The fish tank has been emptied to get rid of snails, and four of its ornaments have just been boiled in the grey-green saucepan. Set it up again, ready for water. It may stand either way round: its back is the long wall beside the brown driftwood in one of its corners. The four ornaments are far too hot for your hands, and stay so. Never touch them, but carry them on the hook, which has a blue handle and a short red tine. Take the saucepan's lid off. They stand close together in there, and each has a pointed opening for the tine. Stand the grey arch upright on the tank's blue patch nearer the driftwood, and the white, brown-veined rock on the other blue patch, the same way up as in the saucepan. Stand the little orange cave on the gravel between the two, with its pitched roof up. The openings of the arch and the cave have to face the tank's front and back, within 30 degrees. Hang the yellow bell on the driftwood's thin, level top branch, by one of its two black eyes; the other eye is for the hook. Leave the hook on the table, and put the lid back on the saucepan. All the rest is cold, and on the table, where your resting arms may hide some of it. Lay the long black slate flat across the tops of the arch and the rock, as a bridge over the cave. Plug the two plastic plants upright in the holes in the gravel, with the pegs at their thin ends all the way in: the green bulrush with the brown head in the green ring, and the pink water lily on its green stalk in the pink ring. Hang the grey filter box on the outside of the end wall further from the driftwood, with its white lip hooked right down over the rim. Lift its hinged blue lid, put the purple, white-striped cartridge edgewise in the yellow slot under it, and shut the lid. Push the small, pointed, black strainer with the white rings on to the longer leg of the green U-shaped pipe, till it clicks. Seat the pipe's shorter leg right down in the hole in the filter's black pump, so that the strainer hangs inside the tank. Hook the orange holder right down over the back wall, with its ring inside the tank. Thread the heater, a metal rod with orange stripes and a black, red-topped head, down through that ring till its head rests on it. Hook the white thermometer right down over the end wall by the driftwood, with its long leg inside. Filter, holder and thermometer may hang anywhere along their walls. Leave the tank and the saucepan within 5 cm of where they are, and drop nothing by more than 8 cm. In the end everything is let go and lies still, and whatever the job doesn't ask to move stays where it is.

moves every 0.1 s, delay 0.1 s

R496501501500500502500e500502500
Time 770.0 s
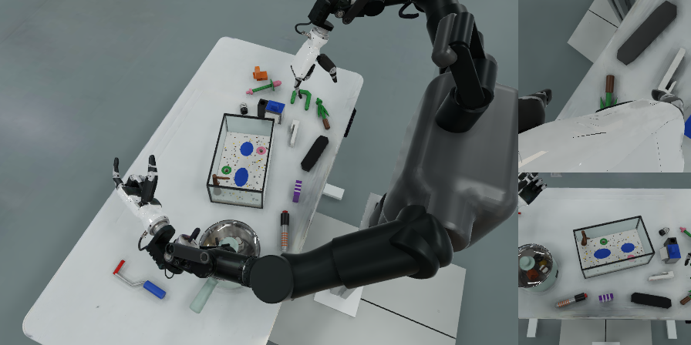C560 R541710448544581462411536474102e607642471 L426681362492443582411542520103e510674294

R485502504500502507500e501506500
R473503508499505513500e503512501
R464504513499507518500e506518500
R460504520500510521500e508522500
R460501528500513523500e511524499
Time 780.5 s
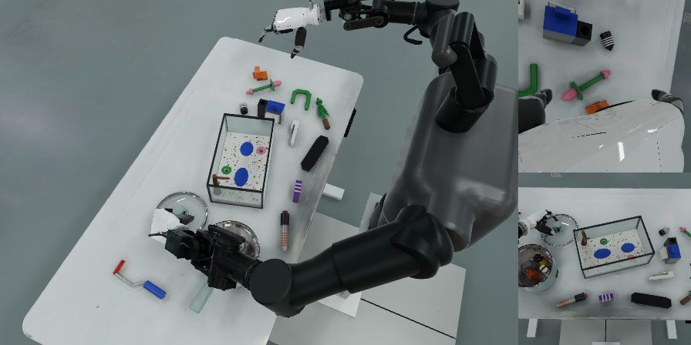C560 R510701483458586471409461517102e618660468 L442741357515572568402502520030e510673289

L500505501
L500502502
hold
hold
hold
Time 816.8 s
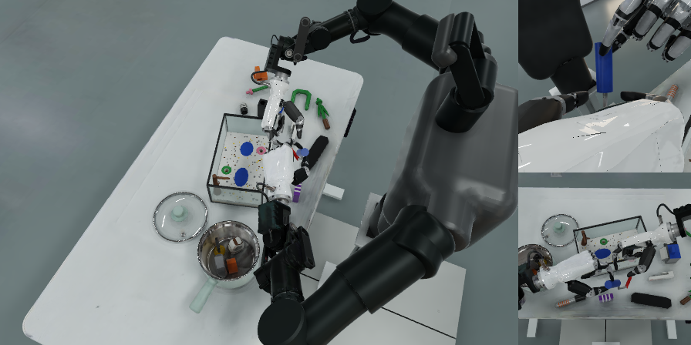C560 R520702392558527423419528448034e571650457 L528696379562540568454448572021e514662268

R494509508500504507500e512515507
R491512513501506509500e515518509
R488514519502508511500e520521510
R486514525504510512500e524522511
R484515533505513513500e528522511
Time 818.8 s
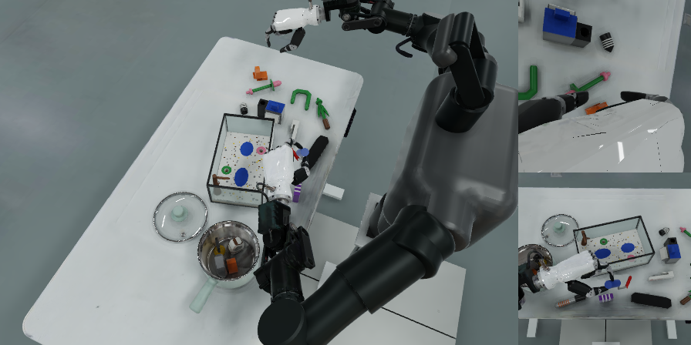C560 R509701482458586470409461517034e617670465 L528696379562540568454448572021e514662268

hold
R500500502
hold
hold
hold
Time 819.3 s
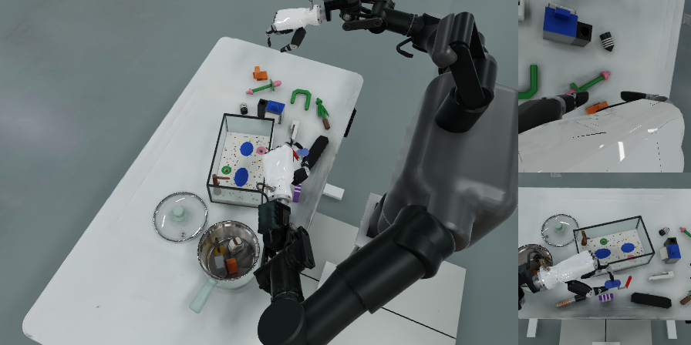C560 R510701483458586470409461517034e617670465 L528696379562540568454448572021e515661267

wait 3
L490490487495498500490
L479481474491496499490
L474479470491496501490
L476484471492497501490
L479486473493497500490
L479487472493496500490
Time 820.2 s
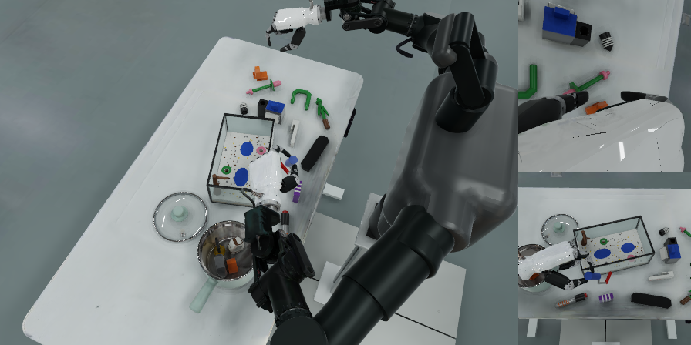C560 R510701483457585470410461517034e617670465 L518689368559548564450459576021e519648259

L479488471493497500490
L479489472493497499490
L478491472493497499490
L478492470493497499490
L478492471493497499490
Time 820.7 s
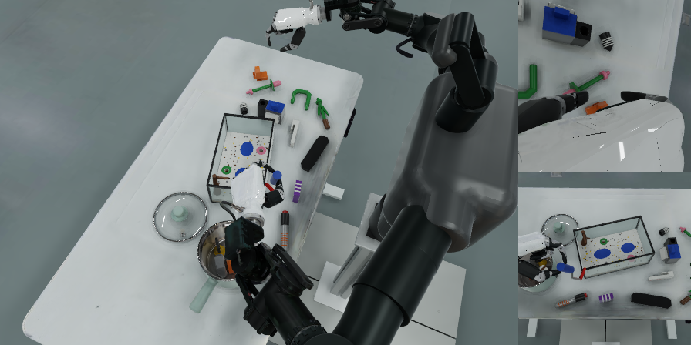C560 R510701483457585470410461517034e617670465 L509684353558555560446471579021e526638252

L478494470492497499490
L479496469492498498490
L480498470493498498490
L481501473493498498490
L484504476494498498490
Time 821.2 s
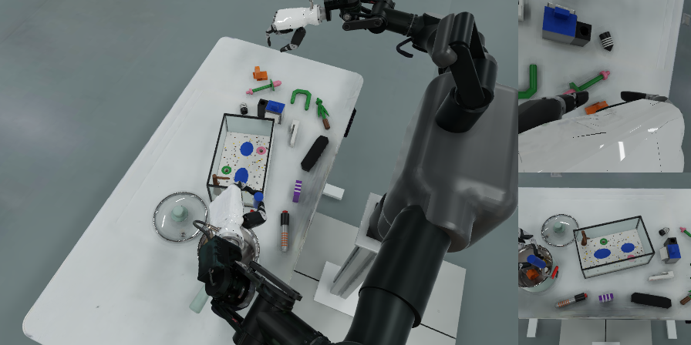C560 R510701483457585470410461517034e617670465 L499683338559560554442485580021e531634250

L486504480495499498490
L489504483495499498490
L493502489497499499490
L496504493498500499490
L496507494498500499490
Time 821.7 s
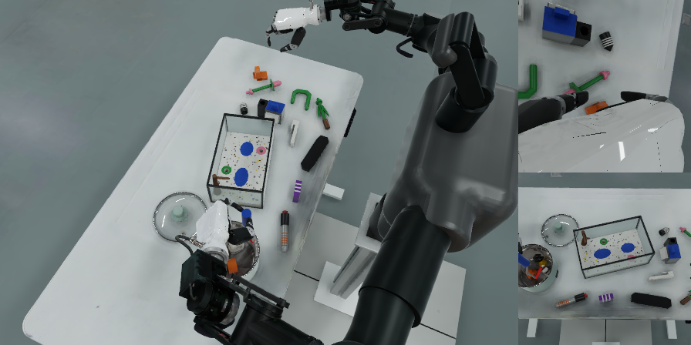C560 R510701483457585470410461517034e617670465 L493685330560563549441493580021e530634250

L497507495498500499490
L498506496
L498506496498500499490
L498507496
L498506496498499499490
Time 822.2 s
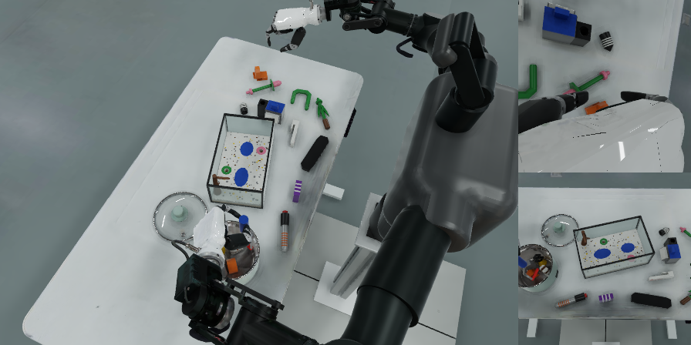C560 R510701483457585470410461517034e617670465 L491688328561564547441497580021e529635251

L499504497
L499502498e500505499
Le500505499
hold
hold
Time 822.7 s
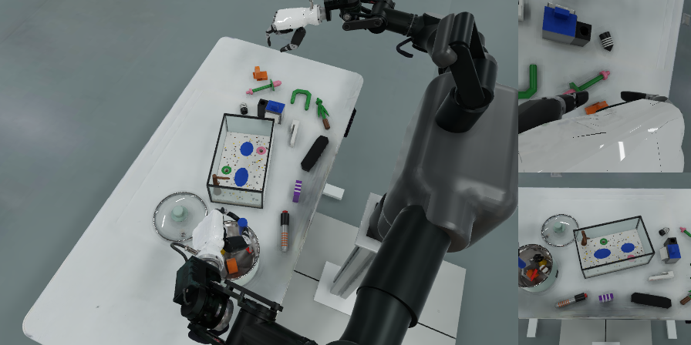C560 R510701483457585470410461517034e617670465 L491689327561564547440498580021e529636250

hold
hold
L500506500
L500513500500501501490
L501520500
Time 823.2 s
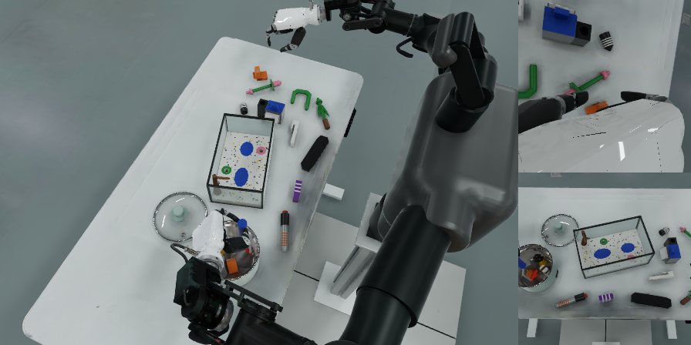C560 R510701483457585470410461517034e617670465 L491691327560565547440498580021e529637251

L501523500
L501524500
L501524500
L501521500
L502519500
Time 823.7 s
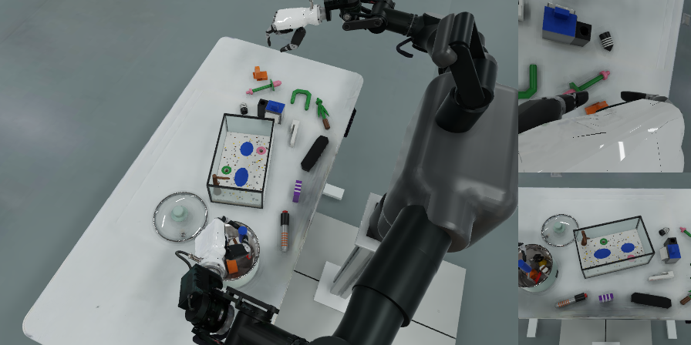C560 R510701483457585470410461517034e617670465 L491702327560565546441498580021e526640252

L499513503
L496508505
L492503507
L491501508
L491499508e495511504
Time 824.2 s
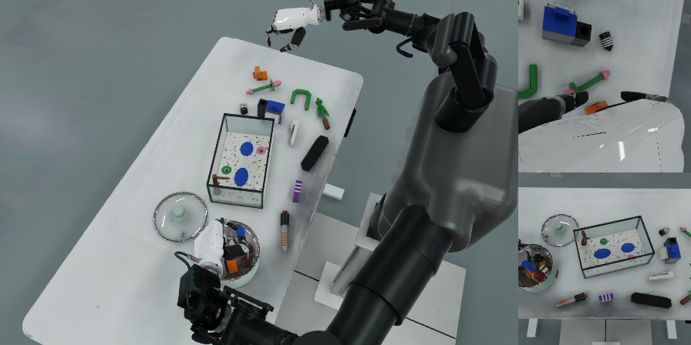C560 R510701483457585470410461517034e617670465 L489707329561565546441498580021e523644254

L492499508e496511503
L495501506
L496501505
L495499505
L494499505
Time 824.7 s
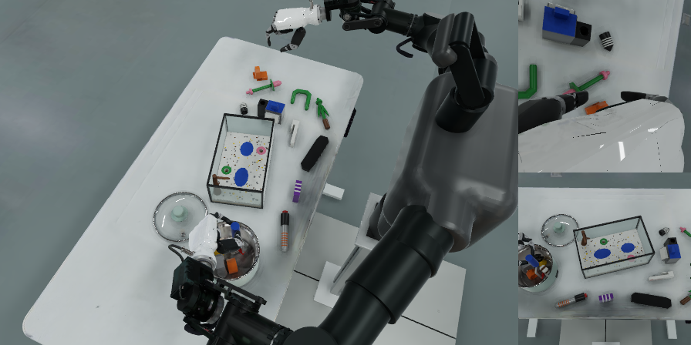C560 R510701483457585470410461517034e617670465 L485707332561565546441498580021e521647256

L495499504
L497499503
hold
hold
hold
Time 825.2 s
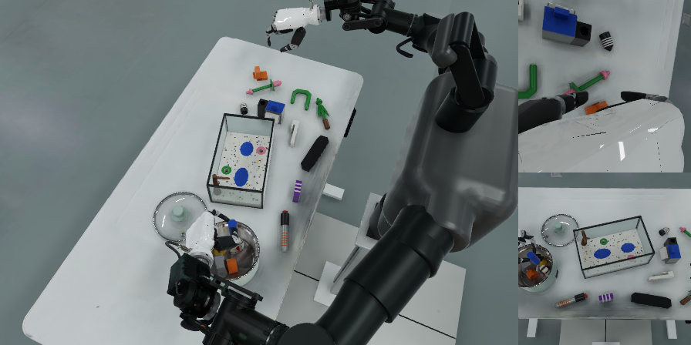C560 R510701483457585470410461517034e617670465 L484707333561565546441498581021e520648257

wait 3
L500496500
L500493500
L500490500
L500489500
L500484500
L500479500
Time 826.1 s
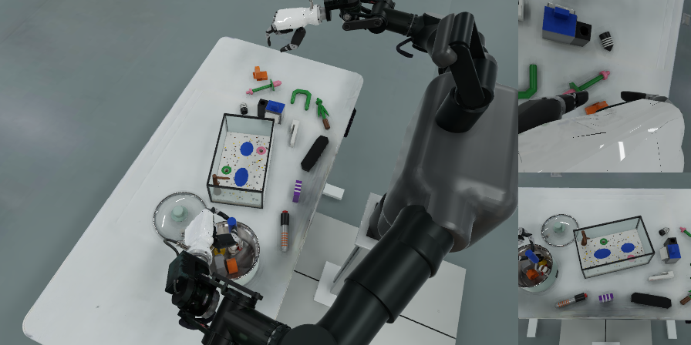C560 R510701483457585470410461517034e617670465 L484703333561565546441498581021e521646257

L500471500
L500465500
L499458500
L499454500
L498462510
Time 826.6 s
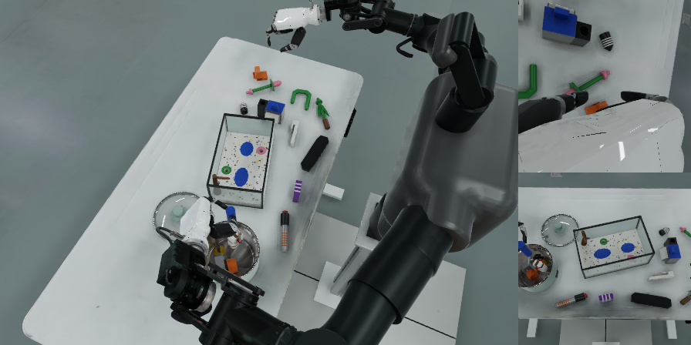C560 R510701483457585470410461517034e617670465 L484686333561564546441499581021e522641255

L497472519
L499482529
L499488535
L500493531
L501494531501502500490
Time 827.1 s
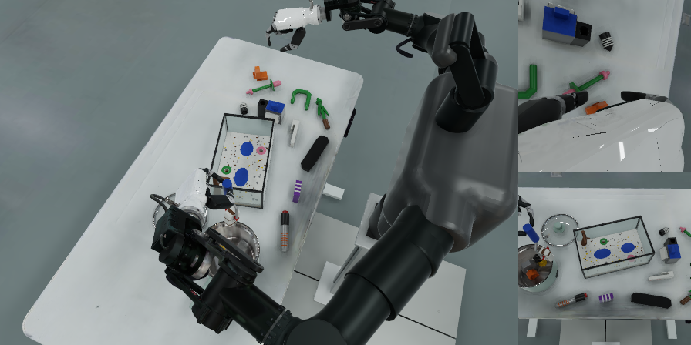C560 R510701483457585470410461517034e617670465 L483675345560565547440498580021e519640259

L500495534501502500490
L500495531
L500496531501502500490
L500497534500503500490
L501497531e487494521
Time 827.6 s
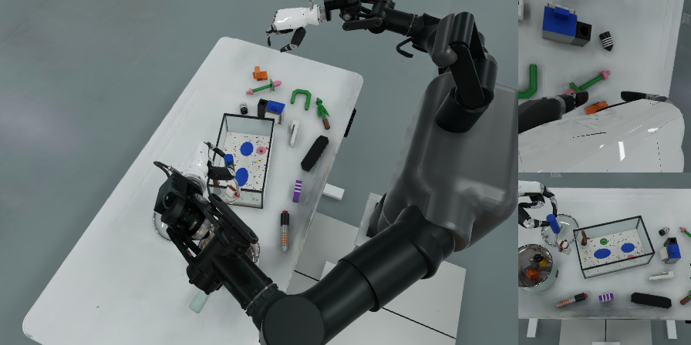C560 R510701483457585470410461517034e617670465 L483674360561565545442498581021e512641268

L502498531e488493522
L500498534500502501490
L502499531
L502501531
L502502534501502500490
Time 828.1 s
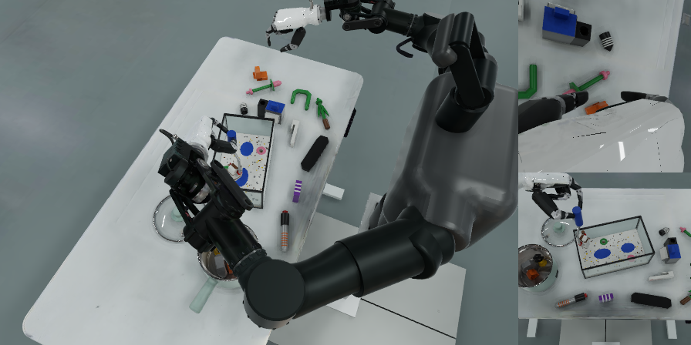C560 R510701483457585470410461517034e617670465 L483673376562565543444498583021e506640280

L503501530
L503502531e493496527
L502504535500501500490e494496531
L504503530
L505503531500502500490
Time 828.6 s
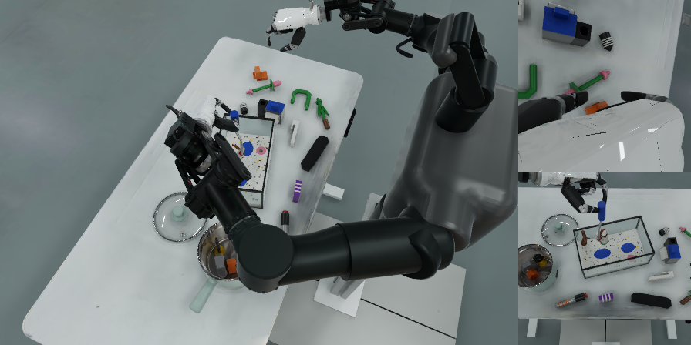C560 R510701483457585470410461517034e617670465 L484674392563565542446498584021e503640294

L503506534
L504505530500502500490
L505507530
L505508532500502500490
L506508529
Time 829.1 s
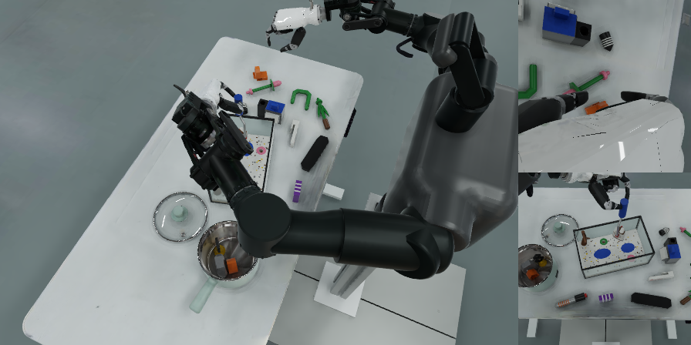C560 R510701483457585470410461517034e617670465 L486677407564565541448498585021e503642308

L505511521
L504515515
L503515512
L502513506
L501512502
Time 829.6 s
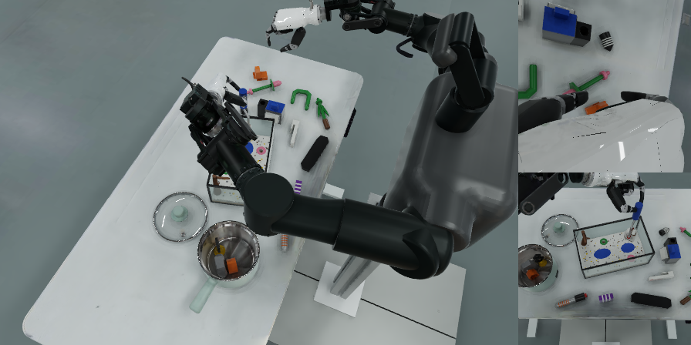C560 R510701483457585470410461517034e617670465 L488682416565565540449497586021e504645318

L500511500
L500509500
L500508500
L500509499
L500509499
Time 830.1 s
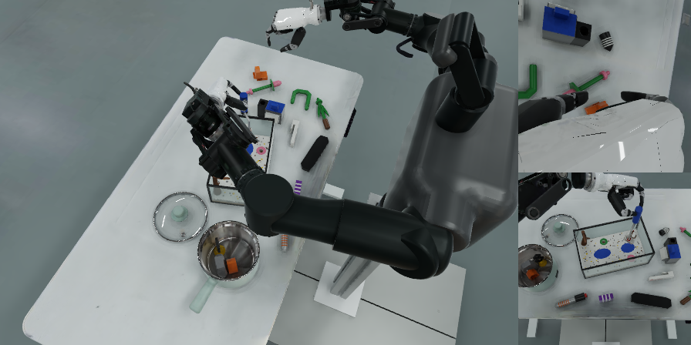C560 R510701483457585470410461517034e617670465 L488687416565565540449498586021e504647318

L500506500e501499503
L500503500
hold
hold
hold
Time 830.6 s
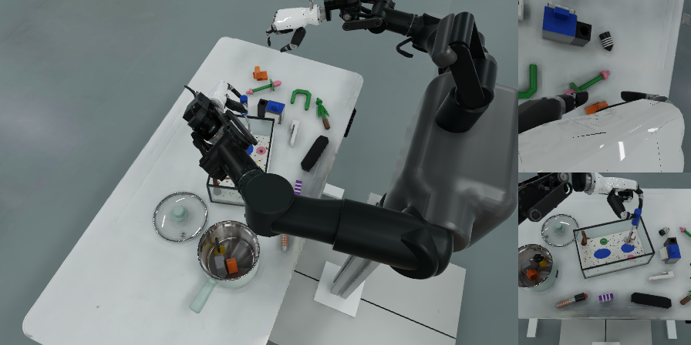C560 R510701483457585470410461517034e617670465 L488689416565565540449498586021e504648318

L499508501500493500490
L499518501500486499490
L501523498500486498490
L501520498500490499490
L501513499500494499490
L501510500
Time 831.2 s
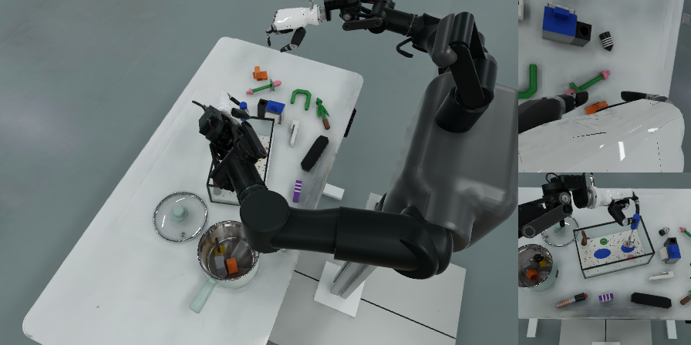C560 R510701483457585470410461517034e617670465 L487697416556565552434498575021e503652313

L500510500
L500507500
L500507500
L500508500
L501508499
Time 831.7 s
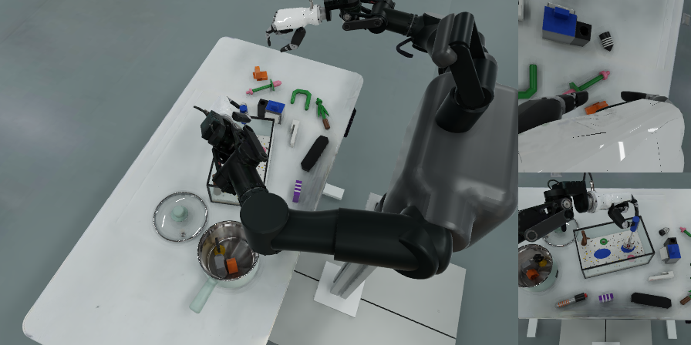C560 R510701483457585470410461517034e617670465 L487700417556564553433498574021e504654313

L501507500
L501508500
L501507500
L500504499
L500502500
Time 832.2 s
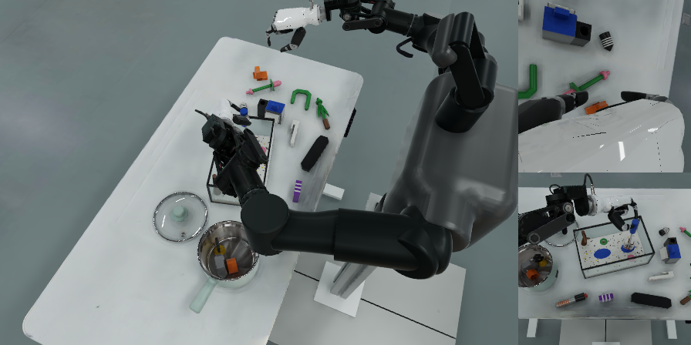C560 R510701483457585470410461517034e617670465 L487703416556564553433498574021e504655313

L500502500
L500502500
L500502499
hold
hold
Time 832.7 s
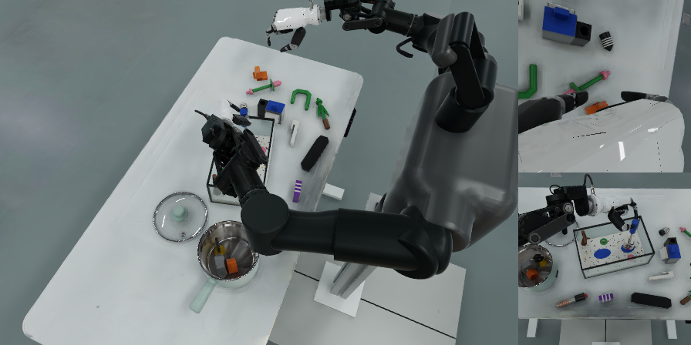C560 R510701483457585470410461517035e617670465 L487703416556564553432498574021e504655313

L506500496
L512500492
L513500489
L512500489
L511495490
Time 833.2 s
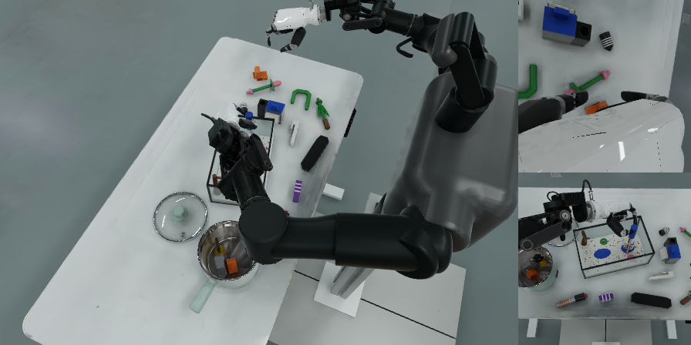C560 R510701483457585470410461517035e617670465 L492703413556564552433498574021e503655308

L510490491
L505476495
L500465499
L498475501
L499490501
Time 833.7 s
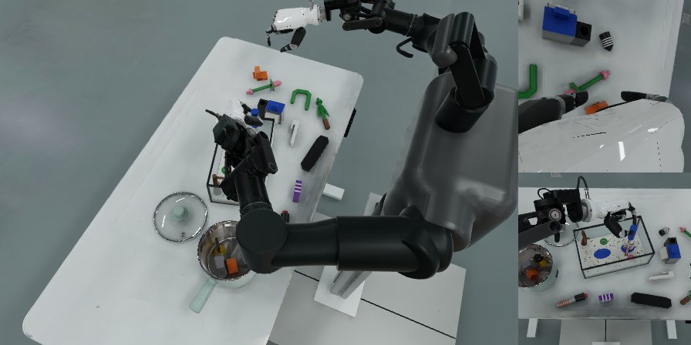C560 R510701483457585470410461517035e617670465 L495695411556564552432499574021e502651303

hold
hold
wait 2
L494493487501496501490
L489487475502493501490
L486488474501493501490
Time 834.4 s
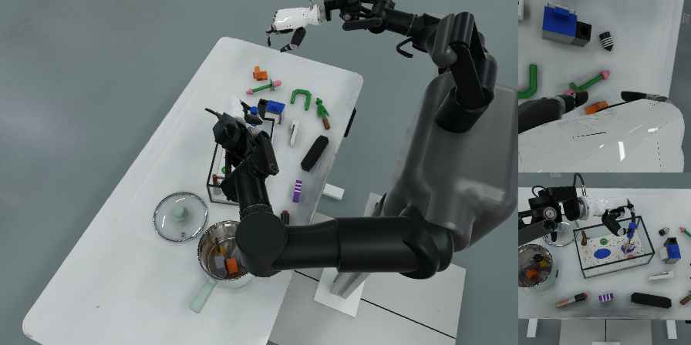C560 R510701483457585470410461517035e617670465 L494692408554564555430497572021e502649300

L487490473501493500490
L488490469502492500490
L487491467501491501490
L489493465501491501490
L490493464501491500490
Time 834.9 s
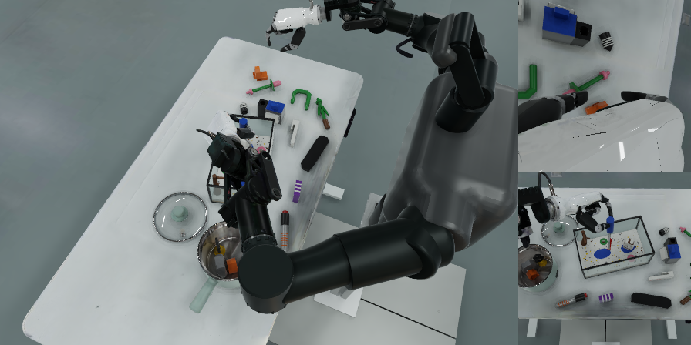C560 R510701483457585470410461517035e617670465 L488686393546563563422495562021e505646285

L490495465501490500490
L490496465501490500490
L492497463500490500490
L492498463500490500490
L494498464500490500490
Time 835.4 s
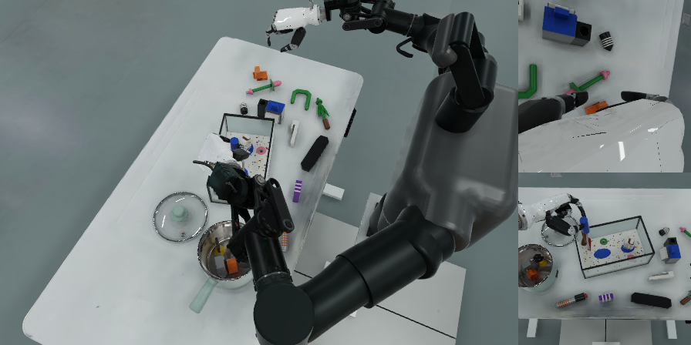C560 R510701483457585470410461517035e617670465 L484684376535562570413494548021e511642269

L495500463500489499490
L495500463500489499490
L495502463499489500490
L496502463499489500490
L498504464499489499490
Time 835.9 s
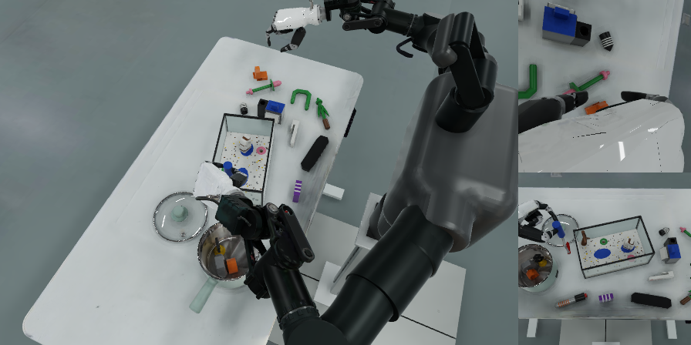C560 R510701483457585470410461517035e617670465 L481683358522562575405495532021e522638257

L499506464499488499490
L500507467499488499490
L500506472499490499490
L500505477499492499490
L500504487499496499490
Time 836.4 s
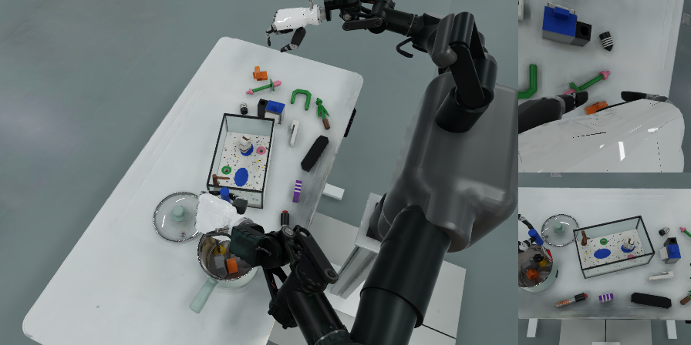C560 R510701483457585470410461517035e617670465 L480685343508563577401496513021e532633249

L501505490499496499490
L501506490500495499490
L501506489499494499490
L501505491499495500490
L501505492500496500490
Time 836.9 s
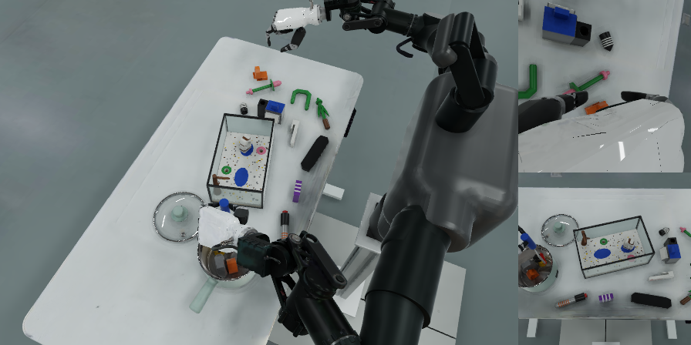C560 R510701483457585470410461517035e617670465 L480687337502564577400497505021e535632248

L501505492500496499490
L501504493499496499490
L501504493499497500490
L501503496
L500502498
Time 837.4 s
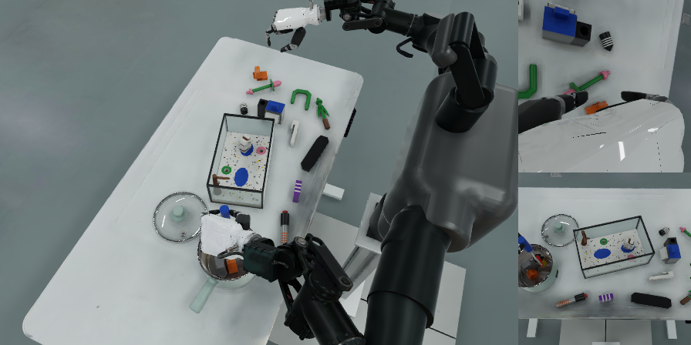C560 R510701483457585470410461517035e617670465 L481689334498564577400498499021e537631247

hold
hold
L500508499
L500513499
L501511500
L500509500
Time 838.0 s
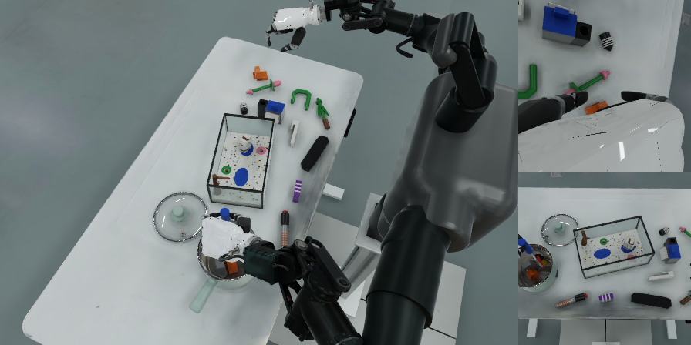C560 R510701483457585470410461517035e617670465 L481692334498564577400497499021e536632247

L500509500
L500510500
L500509500
L500508500
L500508499
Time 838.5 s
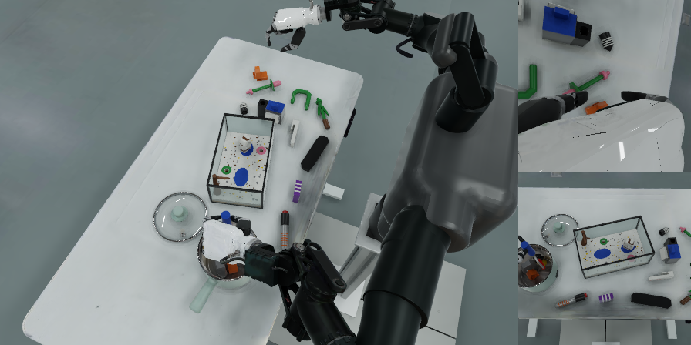C560 R510701483457585470410461517035e617670465 L481696334498564577400497499021e534633248

L500507500
L500504500
hold
hold
hold
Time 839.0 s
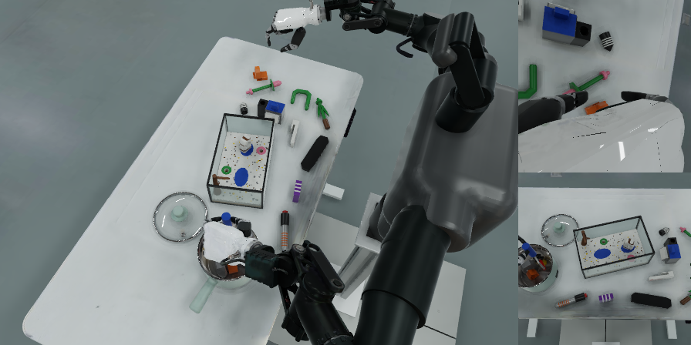C560 R510701483457585470410461517035e617670465 L481698334498564577400498499021e533634248

L497501499
L494500498500499500490
L493500498
L493499499
L492498499
L492498499
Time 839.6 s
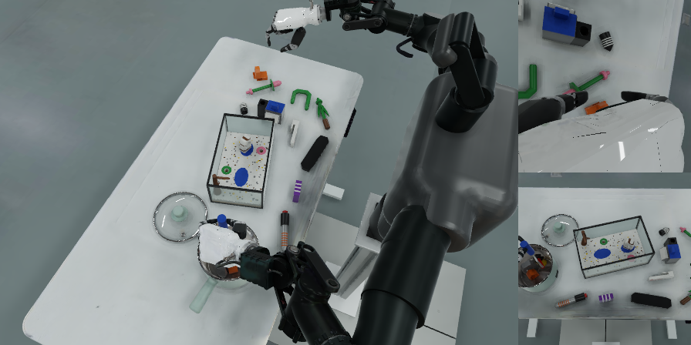C560 R510701483457585470410461517035e617670465 L478698333497564576400498498021e533634249

L492498499
L493499500
L493499499
L493499499
L492500499
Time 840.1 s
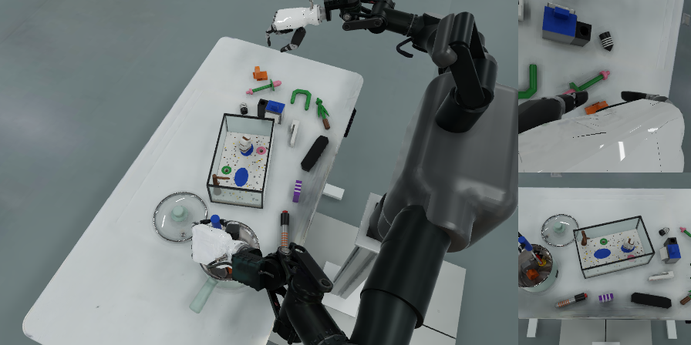C560 R510701483457585470410461517035e617670465 L474698332497564577400498498021e532634249

L492499499
L495499499
hold
hold
hold
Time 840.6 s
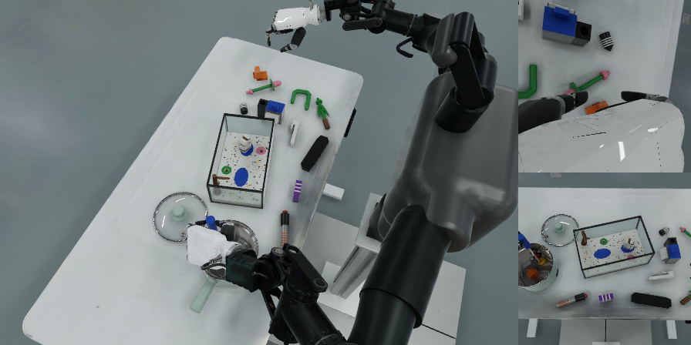C560 R510701483457585470410461517035e617670465 L472698332497564576400498498021e532635249

L503499501
L506500502
L507500502
L508501501
L508502500500499499490
L508502500
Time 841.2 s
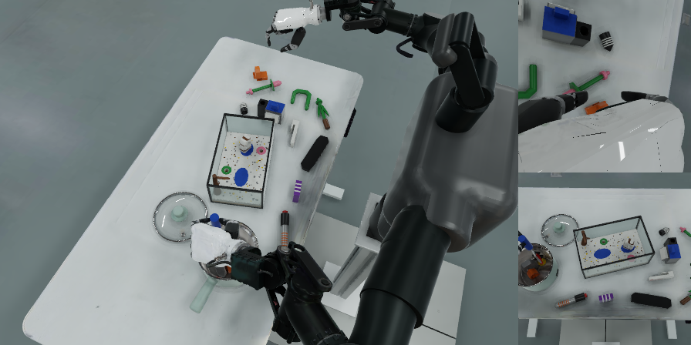C560 R510701483457585470410461517035e617670465 L475697333497564577400497498021e532635249

L508502501
L508502501
L508502501
L508502501
L508501501
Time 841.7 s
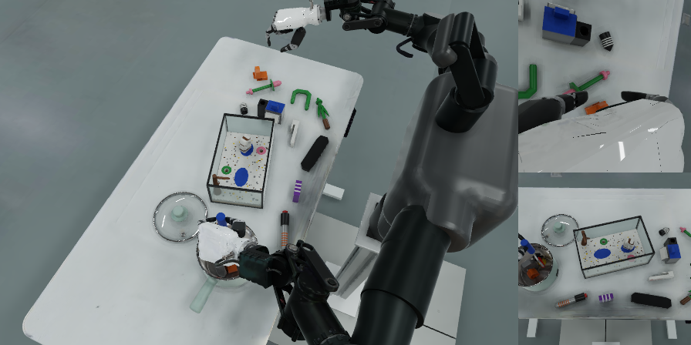C560 R510701483457585470410461517035e617670465 L478697334497564577400498498021e532634249

L508500500500499500490
L507495500
L506491500
L502480500
L501472500
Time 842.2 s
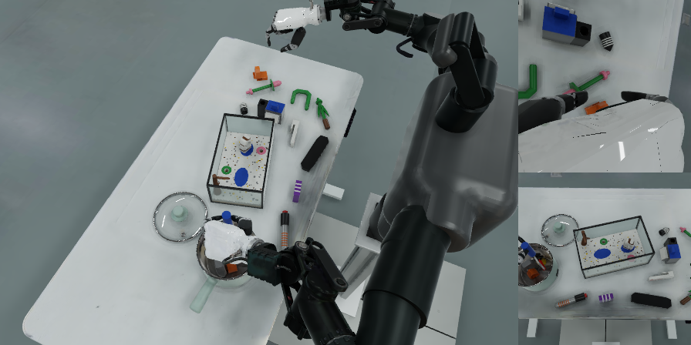C560 R510701483457585470410461517035e617670465 L482695334497564577400498497021e534633248

L491474488
L482482477
L484490479
L485496479
L482499475
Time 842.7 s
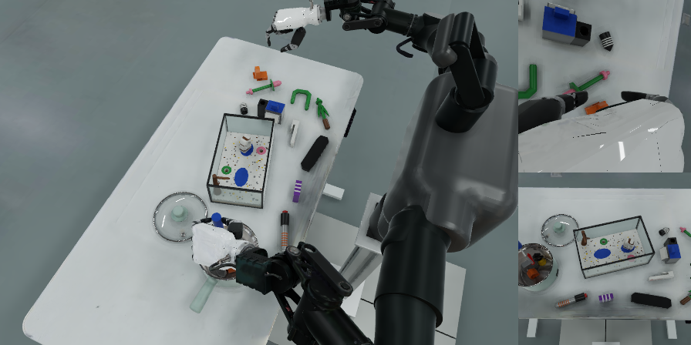C560 R510701483457585470410461517035e617670465 L476686328497564577400498497021e541628246

L481501472
L482501472
L482502472
L483502474
L490502485
